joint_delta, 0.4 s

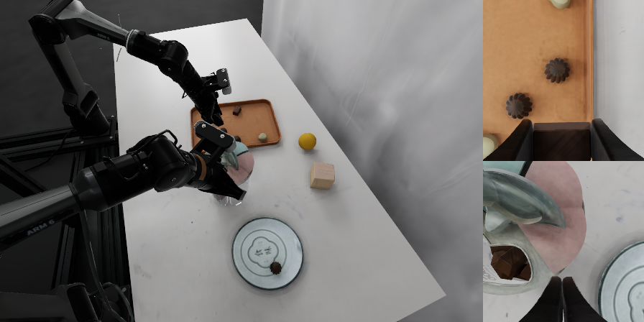R joints 18 85 -65 9 46 -20, 336 -140 195, 44 26 -86, 59 -81 6, 0. L joints -20 102 -76 6 44 -23, 390 113 127, 40 -10 -91, -15 -99 4, 34. Camera 282 -425 681, 18 54 -82, 95 -32 0

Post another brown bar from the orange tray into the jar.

R403484530633483310501 L413454476544575386489
